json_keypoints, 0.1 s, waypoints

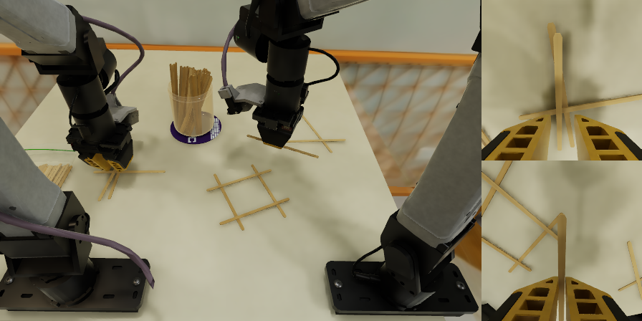R 238 -68 85, 1 -1 -100, 92 -40 1, 4. L 226 243 25, -1 0 -100, -13 -99 0, 20. Camera -165 7 454, 69 -2 -72, 0 -100 3
{"right": {"points": [237.6, -66.4, 205.2, 227.2, -62.9, 85.1, 249.3, -72.6, 85.4]}, "left": {"points": [227.3, 243.5, 145.0, 223.0, 223.5, 25.1, 228.1, 263.0, 25.0]}}

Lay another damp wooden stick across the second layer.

{"right": {"points": [208.1, -53.2, 180.2, 199.3, -46.6, 60.2, 212.8, -63.1, 60.2]}, "left": {"points": [227.0, 242.5, 139.0, 222.1, 222.4, 19.2, 228.1, 261.8, 18.9]}}
